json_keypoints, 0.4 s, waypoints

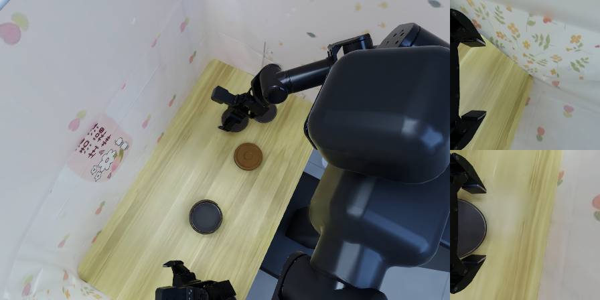R 412 -175 21, 51 11 -85, 22 -98 0, 103. L 278 438 164, 67 38 -64, 49 -87 0, 107. Camera 185 221 1087, 14 -25 -96, -88 -48 0
{"right": {"points": [350.6, -188.3, 123.0, 398.3, -114.7, 20.6, 425.2, -234.9, 20.7]}, "left": {"points": [198.1, 392.6, 240.3, 309.6, 382.7, 163.7, 247.2, 493.0, 163.3]}}

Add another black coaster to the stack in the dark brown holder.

{"right": {"points": [352.9, -196.5, 119.8, 400.4, -122.8, 16.9, 426.5, -244.4, 17.0]}, "left": {"points": [198.0, 392.8, 240.2, 309.7, 382.6, 163.6, 247.1, 493.5, 163.3]}}
